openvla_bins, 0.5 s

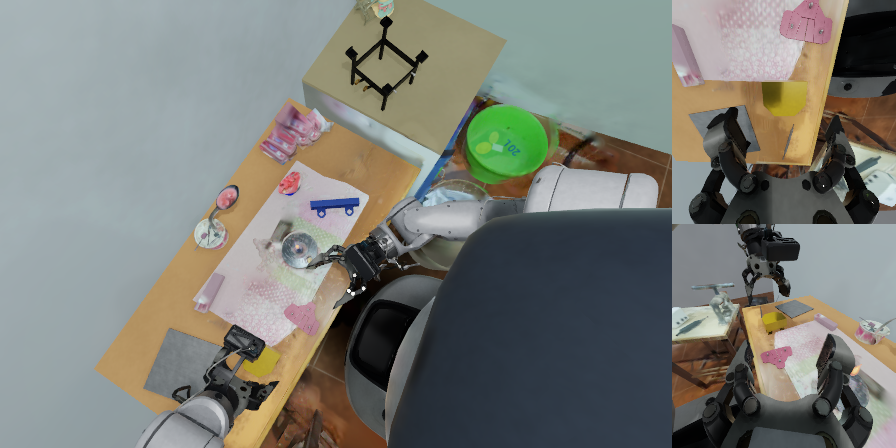R -32 132 736, -82 55 -14, -57 -80 20, 93. L -176 299 725, 16 -7 98, 89 44 -11, 108. Camera 972, 0 -24 -97

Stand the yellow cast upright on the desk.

128 128 128 128 128 128 195 132 126 159 128 128 128 227
